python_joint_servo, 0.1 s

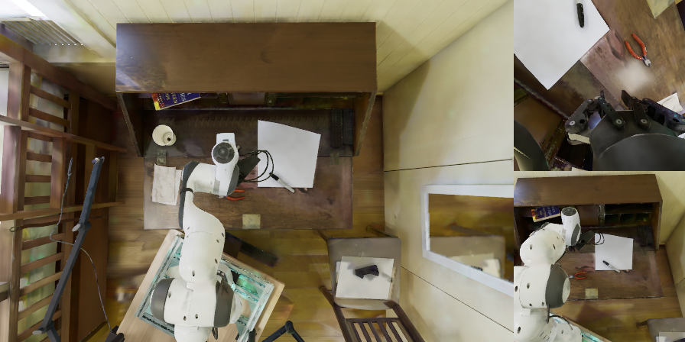R joints 20 6 -1 -129 3 137 -58, 500 182 126, -1 4 -100, -97 23 2, 42. Camera 470 34 1458, 3 2 -100, 45 -89 0
arm.servo_j([0.354, 0.112, -0.017, -2.259, 0.052, 2.391, -1.017])
arm.gripper.move(0.042)

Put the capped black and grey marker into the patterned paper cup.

arm.servo_j([0.257, 0.107, -0.085, -2.315, 0.064, 2.454, -1.229])
arm.gripper.move(0.045)
